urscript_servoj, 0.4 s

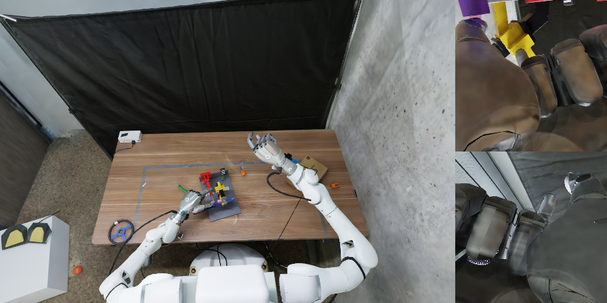R joints -37 -66 -16 -119 -81 -2 -27, 595 -131 506, 98 18 -1, 11 -65 -75, 21, tips -40 -149 230, -38 -177 231, -13 -144 130, 6 -146 130, 25 -150 123. L joints 54 54 37 -96 35 -26 39, 472 74 157, 37 -79 -48, 76 -3 65, 45, tips -40 136 237, -39 189 236, -12 143 138, 9 144 134, 28 149 125. Camera -86 2 1391, 56 -1 -83, -4 -100 -2
servoj([-0.6538, -1.1561, -0.2784, -2.0807, -1.4108, -0.0266, -0.4662]) # right
rq_move(200) # right
set_thumb([-0.040, -0.149, 0.230]) # right
set_index([-0.038, -0.177, 0.231]) # right
set_middle([-0.013, -0.144, 0.130]) # right
set_ring([0.006, -0.146, 0.130]) # right
set_little([0.025, -0.150, 0.123]) # right
servoj([0.9363, 0.9403, 0.6486, -1.6770, 0.6048, -0.4592, 0.6817]) # left
rq_move(135) # left
set_thumb([-0.040, 0.136, 0.237]) # left
set_index([-0.039, 0.189, 0.236]) # left
set_middle([-0.012, 0.143, 0.138]) # left
set_ring([0.009, 0.144, 0.134]) # left
set_little([0.028, 0.149, 0.125]) # left

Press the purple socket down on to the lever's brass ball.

rq_move(192) # right
set_index([-0.038, -0.176, 0.231]) # right
servoj([0.9327, 0.9220, 0.6617, -1.6501, 0.6202, -0.4648, 0.6946]) # left
rq_move(129) # left
set_thumb([-0.039, 0.137, 0.237]) # left
set_index([-0.039, 0.188, 0.236]) # left
